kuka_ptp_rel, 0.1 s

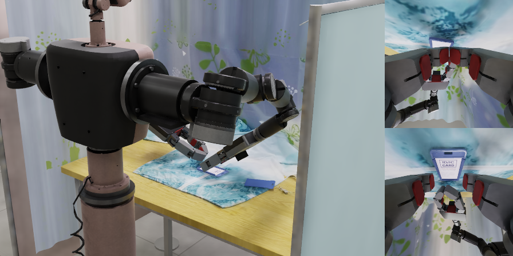R joints -19 108 -108 -7 71 -57 -98, 507 -14 37, 8 77 -63, -99 10 0, 80. L joints -4 98 -103 29 -55 57 -80, 529 34 41, 16 -85 -50, 98 18 0, 3. Camera -843 -989 752, 74 59 -33, 62 -78 0

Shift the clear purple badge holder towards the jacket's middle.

R: PTP_REL {A1 -0.03, A2 0.09, A3 -0.07, A4 -0.02, A5 -0.04, A6 0.11, A7 0.15}
R: GRIP(81.1)
L: GRIP(2.8)
